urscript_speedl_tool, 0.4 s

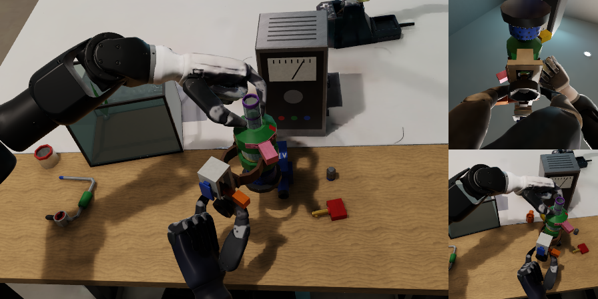R -79 570 392, 51 -52 68, -80 1 60, 32, tips -19 74 181, -21 130 190, -26 87 129, -44 91 126, -64 96 121. L -31 485 461, 50 50 -71, 82 0 58, 23, tips 10 97 157, 9 151 162, 19 114 109, 37 109 105, 54 114 103. Camera 710, -11 76 64, 99 14 0

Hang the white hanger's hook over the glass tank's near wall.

speedl(in_tool([0.000, 0.000, 0.000, 0.00, 0.00, 0.00]), a=5) # right
rq_move(255) # right
set_thumb([0.000, 0.000, 0.000]) # right
set_index([0.000, 0.000, 0.000]) # right
set_middle([0.000, 0.000, 0.000]) # right
set_ring([0.000, 0.000, 0.000]) # right
set_little([0.000, 0.000, 0.000]) # right
speedl(in_tool([-0.002, -0.010, 0.002, 0.00, 0.00, 0.00]), a=5) # left
rq_move(255) # left
set_thumb([0.000, 0.000, 0.000]) # left
set_index([0.000, 0.000, 0.000]) # left
set_middle([0.000, 0.000, 0.000]) # left
set_ring([0.000, 0.000, 0.000]) # left
set_little([0.000, 0.000, 0.000]) # left
